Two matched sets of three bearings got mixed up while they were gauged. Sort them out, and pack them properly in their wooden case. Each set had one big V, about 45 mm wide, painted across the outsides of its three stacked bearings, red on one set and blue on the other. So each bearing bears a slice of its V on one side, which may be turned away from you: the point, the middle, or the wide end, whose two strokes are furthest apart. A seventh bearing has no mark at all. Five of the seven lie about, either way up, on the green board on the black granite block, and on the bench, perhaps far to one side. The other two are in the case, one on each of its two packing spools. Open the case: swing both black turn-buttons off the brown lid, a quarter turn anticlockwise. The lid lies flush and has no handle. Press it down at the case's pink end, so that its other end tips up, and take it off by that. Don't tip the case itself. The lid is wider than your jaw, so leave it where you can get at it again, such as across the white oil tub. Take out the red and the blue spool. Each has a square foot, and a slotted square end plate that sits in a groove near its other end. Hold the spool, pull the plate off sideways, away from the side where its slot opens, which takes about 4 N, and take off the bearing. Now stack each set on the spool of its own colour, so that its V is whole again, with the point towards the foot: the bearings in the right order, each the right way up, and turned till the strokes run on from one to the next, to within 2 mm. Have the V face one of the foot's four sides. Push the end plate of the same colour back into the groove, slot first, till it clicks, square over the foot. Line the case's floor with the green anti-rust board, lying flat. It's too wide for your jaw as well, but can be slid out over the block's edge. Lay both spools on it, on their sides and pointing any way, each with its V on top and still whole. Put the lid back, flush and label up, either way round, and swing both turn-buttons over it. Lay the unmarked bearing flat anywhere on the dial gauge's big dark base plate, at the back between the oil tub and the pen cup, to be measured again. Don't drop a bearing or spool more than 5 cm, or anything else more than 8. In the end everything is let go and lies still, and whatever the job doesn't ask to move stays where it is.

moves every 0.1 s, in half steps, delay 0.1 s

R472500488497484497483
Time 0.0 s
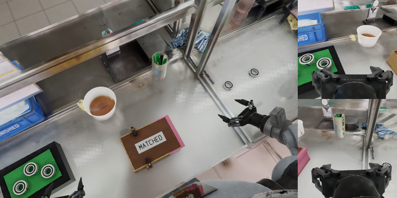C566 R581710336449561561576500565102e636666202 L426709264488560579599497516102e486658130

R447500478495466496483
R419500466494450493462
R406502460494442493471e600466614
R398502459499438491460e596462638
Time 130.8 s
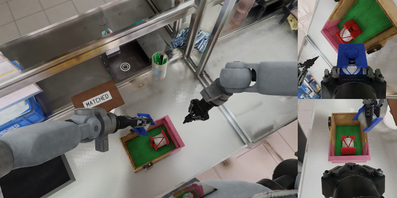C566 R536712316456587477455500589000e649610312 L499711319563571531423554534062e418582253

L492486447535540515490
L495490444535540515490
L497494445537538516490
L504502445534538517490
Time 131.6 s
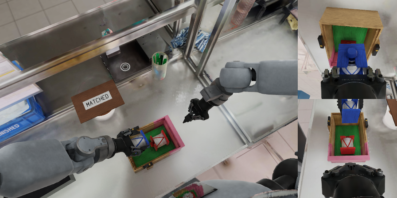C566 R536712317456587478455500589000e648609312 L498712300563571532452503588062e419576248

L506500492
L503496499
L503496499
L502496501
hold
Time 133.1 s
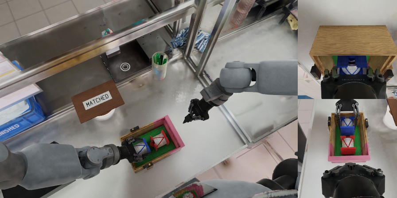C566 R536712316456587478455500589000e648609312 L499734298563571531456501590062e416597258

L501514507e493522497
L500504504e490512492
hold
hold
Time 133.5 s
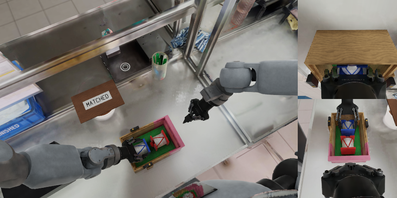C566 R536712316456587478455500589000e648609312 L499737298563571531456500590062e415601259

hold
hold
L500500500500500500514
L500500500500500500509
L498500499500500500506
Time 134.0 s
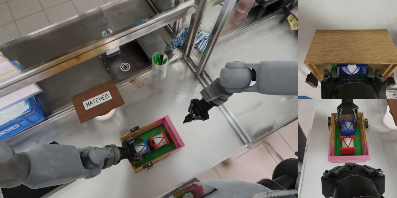C566 R536712316456587478455500589000e648609312 L500737299563571531456500590066e415601258

hold
L488476493
L477448488
L467418486498498499500e475430426
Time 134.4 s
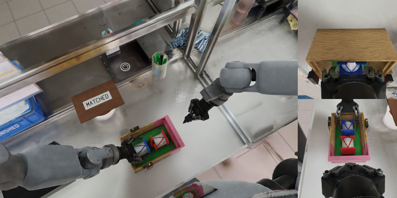C566 R536712316456587478455500589000e648609312 L498734298563571531456500590070e414598255

L465404481e476418407
L430434512488472488489
L399472538477450477489
L374492553472444473483
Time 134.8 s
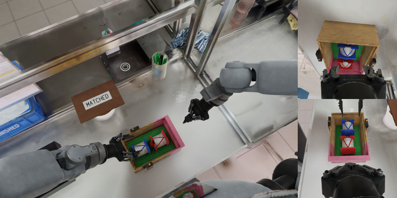C566 R536712316456587478455500589000e648609312 L487718299564568535445510583064e409587239

L372488561473444471488
L370486562474446469483
L374486558475448468488
L372488561475448466483
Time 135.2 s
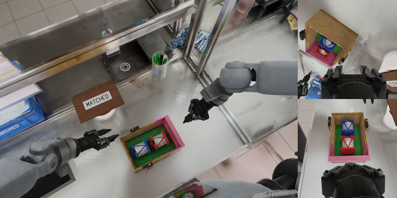C566 R536712316456587478455500589000e648609312 L463715310564561547424541550044e403591227

L373490559474450463488
L371496559473452461489
L373500559474452459495
L374520558474454459500
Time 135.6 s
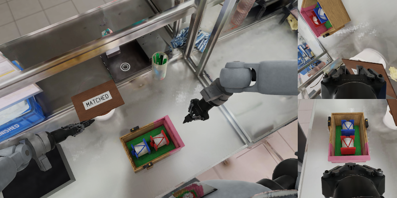C566 R536712316456587478455500589000e648609312 L439712322562553558430571511028e401599224

L378534553477458458500
L405546540482468466500
L429548529485476474500
L466528514492488488500
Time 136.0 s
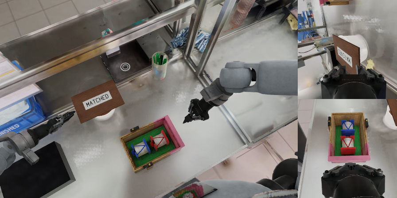C566 R536712316456587478455500589000e648609312 L419719331560544567455588482027e400610231

L485510505
L497500503
hold
hold
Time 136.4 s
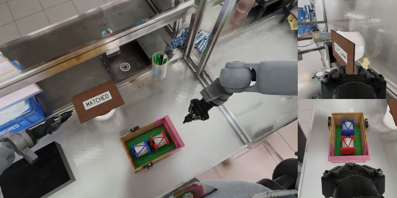C566 R536712316456587478455500589000e648609312 L417721332559544568458588479027e401614234

hold
L512512518
L528522538
L538524540
L530524532
L516502518500498500482
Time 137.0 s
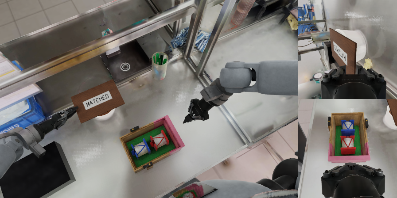C566 R536712316456587478455500589000e648609312 L422725339559544568458588479027e403616238

L508482508500498500482e503478508
L505460504501500498479e500462500
L511456500498502499487
L515452500498500499488
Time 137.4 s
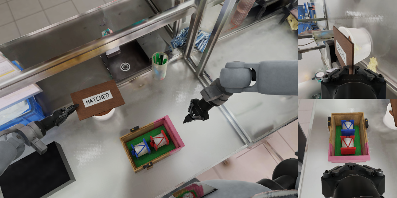C566 R536712316456587478455500589000e648609312 L423720341558543569458589479012e403613240

L515456500498500499490
L519458501498500499491
L521458502498500499492
L528444490501502498493
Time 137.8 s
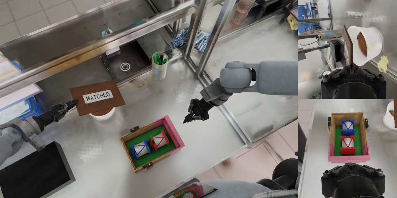C566 R536712316456587478455500589000e648609312 L426710343558544569458588479007e403605235

L532432476501502498494
L560462445502500494495
L594494422508502490495
L609520401505504487495
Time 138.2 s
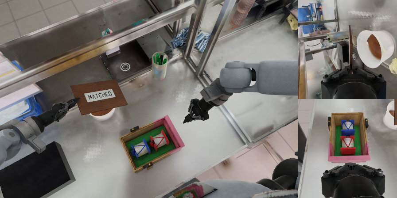C566 R536712316456587478455500589000e648609312 L434700337558541570459589482006e401598225

L609512405505504487495
L609504411507502488495e488526430
L607506411507502488495e490534431
L606508408507502488495
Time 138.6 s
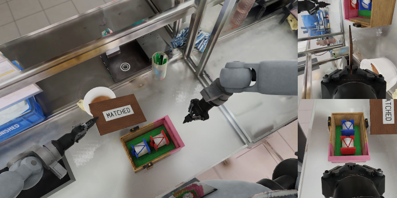C566 R536712316456587478455500589000e648609312 L453704318561534571464592487006e398602212

L605508410507502488495
L603508409507502488495
L600508412506502490495
L580506428504502491495
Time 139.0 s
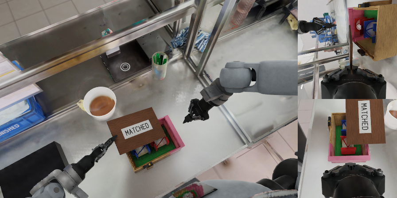C566 R536712316456587478455500589000e648609312 L473706300564526573469595493006e397609204

L563502444504502491495
L533498473
L515498491
L504494502e499502491
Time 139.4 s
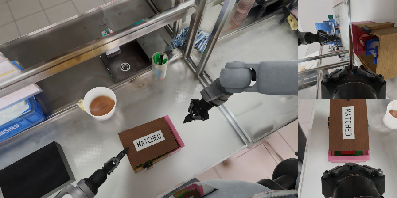C566 R536712316456587478455500589000e648609312 L482708291565522573473596495006e397613203

L504496500e500502489
hold
L503498497
L503498499
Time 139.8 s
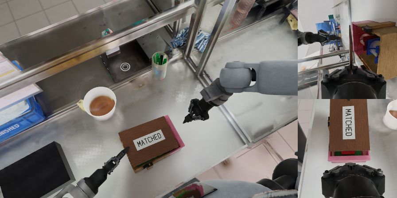C566 R536712316456587478455500589000e648609312 L483707291565521573473596496006e397614203

L503498499
L503498499
L503498499
L503498499
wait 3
L502512501500496500495
L504526502500494500495
L503530499
L498526499
L497516501499504502495
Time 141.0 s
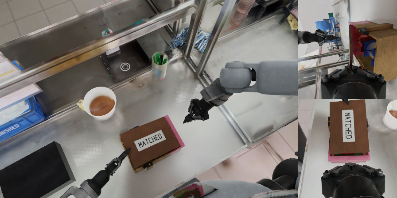C566 R536712316456587478455500589000e648609312 L484711291564521574474596495006e397616207

L497506501499508502495e500490530
L497506503496504498495e501490533
L498516499491498496495
L499520497490496494495
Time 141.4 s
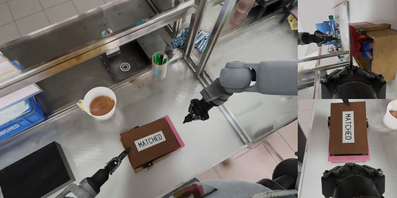C566 R536712316456587478455500589000e648609312 L483713292566522572475597494006e397616212

L501522498492498494495
L502522501497498497495
L500524500
L504518502e506510544
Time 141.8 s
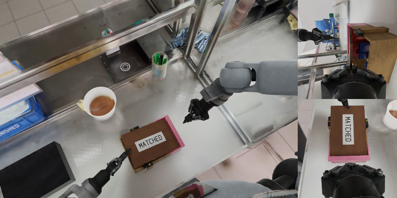C566 R536712316456587478455500589000e648609312 L484717291565522573479597489006e397618215

L508508506e506502548
L507504503
hold
hold
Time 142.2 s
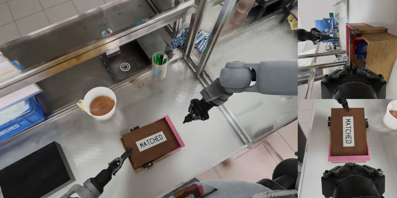C566 R536712316456587478455500589000e648609313 L485718292565522573479597489006e398619221

hold
R479514489
R457528480
R445542466
R438546461 Le503498523
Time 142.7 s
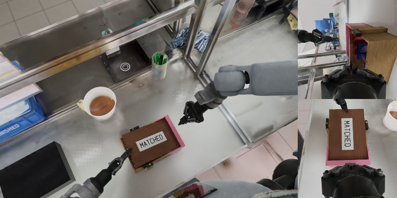C566 R530715314455587478456499590000e643609317 L485718292565522573479597489006e398619222

R456554471 Le505496528
R477558484
R493546495
R499530497
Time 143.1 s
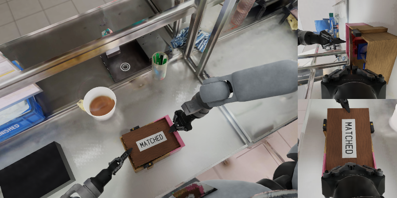C566 R522725310455587478455500589000e632612326 L485718292565522573479597489006e399618225

R502516501 L499502497499500497523
R502508501 L499502497499500497523e505498519
L498502499500500500519e505498519
L496502498501500503506
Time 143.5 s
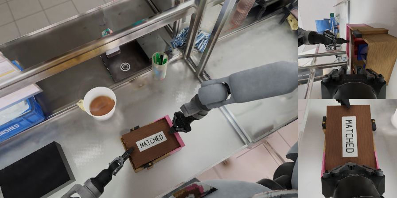C566 R522728309455587477455500589000e631613327 L486718292565522573480597488025e399619226

L496500500
hold
L483494484
L467488469
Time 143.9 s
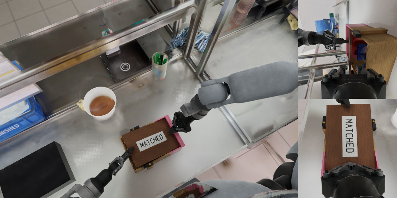C566 R522728309455587477455500589000e631613327 L485718291565522572479597489028e399617226

L455480457500498500506
L451472456500498500506
R500494500 L445460455500498500521
R500488500 L441448455500498500518
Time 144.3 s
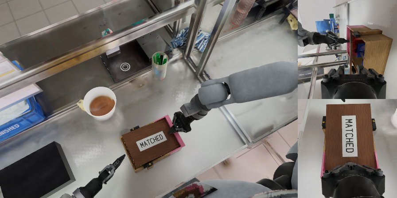C566 R522728309455587477455500589000e631613327 L476713283565523573479597489036e398610217

R500484500 L450454464501498498521
R499482497 L462466471501500498512
R495450496 L480484485500500500507
R492420494e518462484 L493496497
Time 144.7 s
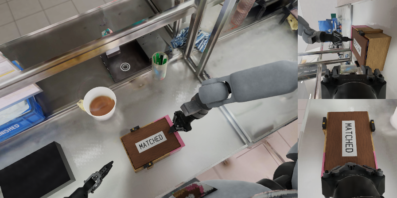C566 R522725310456587478455501589000e632612327 L468705276565522573480597489059e399600211

R482418492
R480432490
R487462490
R493484495
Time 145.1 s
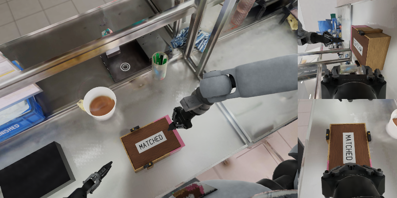C566 R519712309456587478456500590000e633607325 L467705276565522573480597489060e399599211

R500496496
R500496496
R500496496
R500496496
R500496496
R500496496
hold
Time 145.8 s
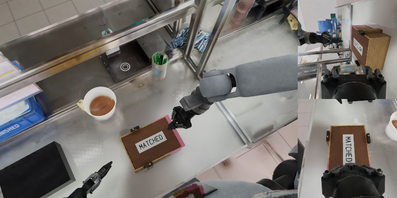C566 R519711308456587478455500589000e633606325 L467705276565522573480597489060e399599211

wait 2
R482506466
R464512435
R452518397
R445520388
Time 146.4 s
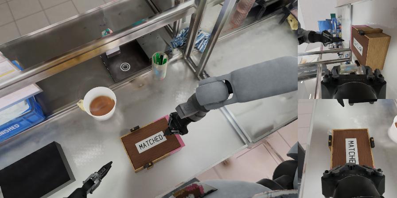C566 R514713301455587479457499590000e627608328 L467705276565522573480597489060e399599211

R443520378e394528551
R442520380e378534548
R451528395
R458534409
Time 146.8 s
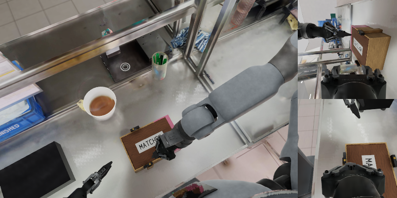C566 R502717280455587479457499590000e608614337 L467705276565522573480597489060e399599211

R473540452
R480542490e442496508
R478528526e454462507
R477512540
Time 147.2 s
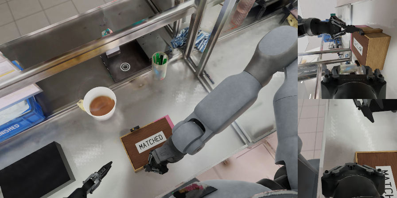C566 R496724271455586477455501589000e594620340 L467705276565522573480597489060e399599211

R486502548
R498502551e501452498
R502504538e496460498
R502504520
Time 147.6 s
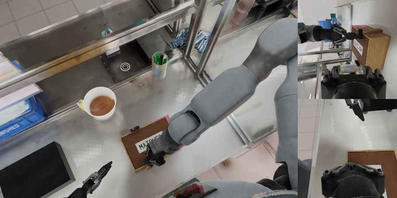C566 R494724278455586477455501589000e592612340 L467705276565522573480597489060e399599211

R498476504
R497446503
R481456551e506440492
R470484598e501446492
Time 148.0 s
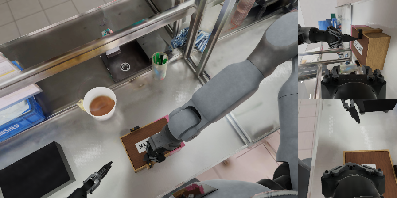C566 R494718280456587476455502589000e593607340 L467705276565522573480597489060e399599211

R463502634
R461504633
R462504632
R463506630
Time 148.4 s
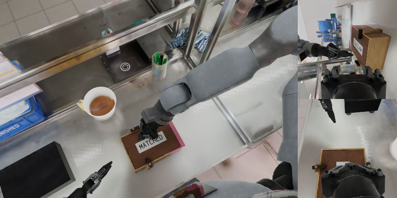C566 R488717302456586476454502589000e592600339 L467705276565522573480597489060e399599211

R474520598
R484536565e486530507
R507540514e500532506
R516532487
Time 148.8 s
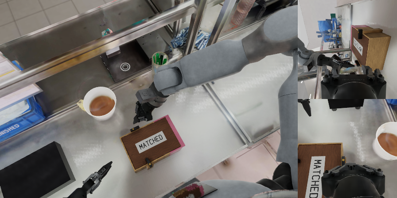C566 R484722319456587478455500589000e590602339 L467705276565522573480597489060e399599211

R522516468
R526508459
R512502455
R499502450
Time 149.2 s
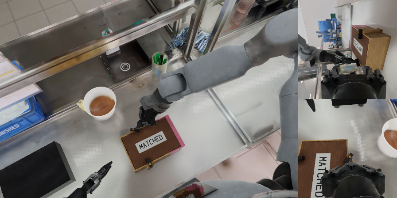C566 R487724314455587478456500590000e592604340 L467705276565522573480597489060e399599211

R495500465
R497500481
R507474499499500502514
R519446501499500502508
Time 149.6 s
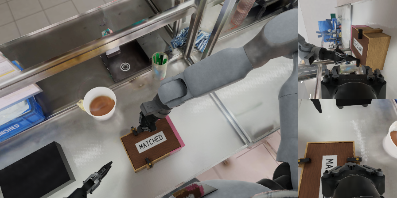C566 R488724309456587478455500590001e594604339 L467705276565522573480597489060e399599211

R561440504500500500534
R598452498500500500529
R617462495500500500540
R612460491500500500534
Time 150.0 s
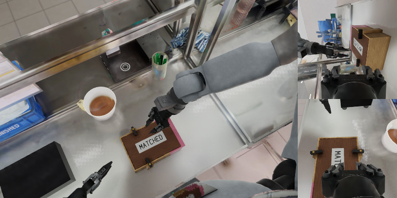C566 R502714309456587478455500589036e609597334 L467705276565522573480597489060e399599211

R587468493500502500538
R565476495499502502525e582498454
R534488497500500500513
R509496499
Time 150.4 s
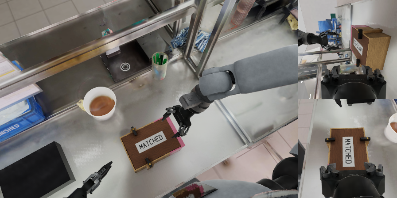C566 R519708308455587478456501590078e627594325 L467705276565522573480597489060e399599211

hold
hold
hold
hold
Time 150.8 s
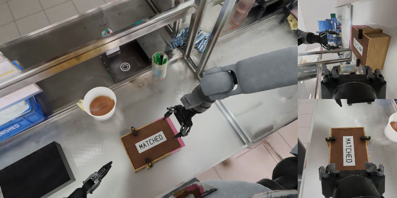C566 R519708308456587478456501590080e629594325 L467705276565522573480597489060e399599211

hold
hold
hold
hold
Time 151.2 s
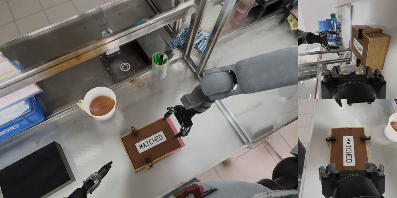C566 R519708308456587478456501590080e629594325 L467705276565522573480597489060e399599211

hold
hold
hold
hold
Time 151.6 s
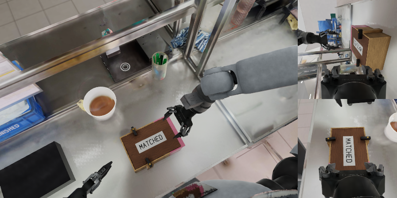C566 R519708308456587478456501590080e629594325 L467705276565522573480597489060e399599211

done
